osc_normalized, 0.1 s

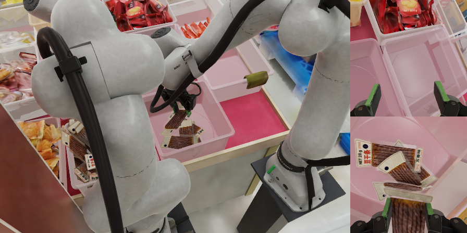R 339 -10 161, -25 -12 -96, -76 -59 28, 51. L 644 161 387, 39 -55 -74, -40 -82 41, 83. Camera -283 304 1113, 53 -24 -82, -41 -91 0

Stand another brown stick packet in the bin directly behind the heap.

[0.041, -0.012, 0.073, 0.060, 0.036, -0.040, 0.74, -0.040, -0.014, 0.015, -0.034, -0.041, -0.041, -0.85]
